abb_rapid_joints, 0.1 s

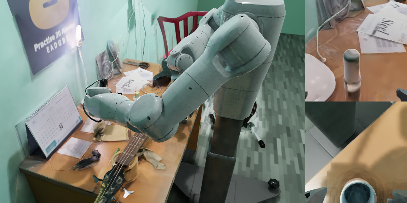R joints -51 -40 5 -121 -21 20 66, 169 -73 33, -22 21 -95, 69 73 1, 56. L joints 45 -57 -23 -68 -38 6 -35, 516 -11 106, 31 -82 -49, -94 -35 -1, 78. Camera 6 866 775, 26 -78 -57, -95 -32 0
T_ROB_R: MoveAbsJ [-51.4,-39.9,4.9,-120.6,-20.6,19.6,66.0], vmax, fine, tool0;
T_ROB_R: g_MoveTo 55.8;
T_ROB_L: MoveAbsJ [44.8,-57.4,-23.4,-67.8,-37.8,6.0,-35.3], vmax, fine, tool0;
T_ROB_L: g_MoveTo 78.0;

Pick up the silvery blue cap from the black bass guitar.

T_ROB_R: MoveAbsJ [-52.1,-40.8,4.4,-119.4,-21.0,19.5,65.4], vmax, fine, tool0;
T_ROB_R: g_MoveTo 50.8;
T_ROB_L: g_MoveTo 78.7;
